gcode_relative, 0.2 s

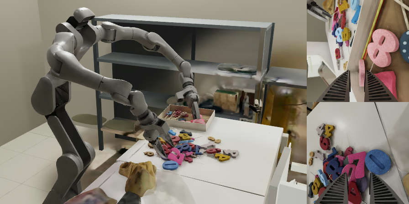R 587 -280 61, 35 39 -85, -30 -82 -49, 54. L 624 168 45, 43 -75 -50, -24 44 -87, 37. Camera 1018 -1670 832, -32 88 -34, 94 34 0

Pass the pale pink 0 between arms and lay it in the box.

T1 G91 G1 X0.8 Y0.1 Z-1.4 A0.0 B0.0 C0.0 S49.8
T2 G91 G1 X-1.3 Y1.5 Z0.9 A0.0 B-0.1 C-0.1 S38.2
